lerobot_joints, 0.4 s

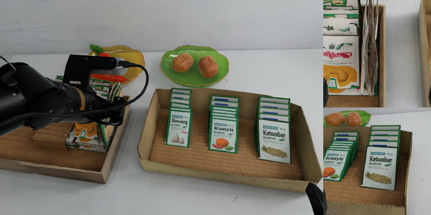R joints 4 -1 2 -1 18 7, 178 -280 140, 96 7 -27, 5 -100 -8, 100. L joints -27 80 -57 18 35 -31, 348 160 174, 61 -10 -78, -16 -99 0, 88. Camera 6 22 530, 70 1 -72, -1 -100 -2
{"right_j1.pos": 3.8, "right_j2.pos": -1.4, "right_j3.pos": 1.9, "right_j4.pos": -1.3, "right_j5.pos": 18.0, "right_j6.pos": 6.6, "right_grip.pos": 100, "left_j1.pos": -26.6, "left_j2.pos": 80.2, "left_j3.pos": -56.9, "left_j4.pos": 18.5, "left_j5.pos": 34.7, "left_j6.pos": -30.9, "left_grip.pos": 88}

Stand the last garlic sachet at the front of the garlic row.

{"right_j1.pos": 3.8, "right_j2.pos": -1.4, "right_j3.pos": 1.9, "right_j4.pos": -1.3, "right_j5.pos": 18.0, "right_j6.pos": 6.6, "right_grip.pos": 100, "left_j1.pos": 11.9, "left_j2.pos": 80.8, "left_j3.pos": -55.0, "left_j4.pos": -29.2, "left_j5.pos": 32.1, "left_j6.pos": 39.9, "left_grip.pos": 90}
